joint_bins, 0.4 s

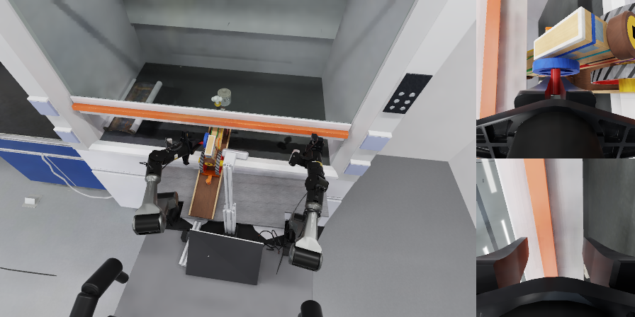R joints -5 38 -37 35 16 -119, 264 -287 268, 99 6 -14, -14 9 -99, 57. L joints 16 40 -31 -68 50 -24, 231 198 195, 79 -52 -34, -39 0 -92, 12. Camera -461 -101 1108, 57 10 -82, 17 -98 1

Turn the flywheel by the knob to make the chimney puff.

128 128 128 128 128 128 167 127 128 128 128 127 128 23
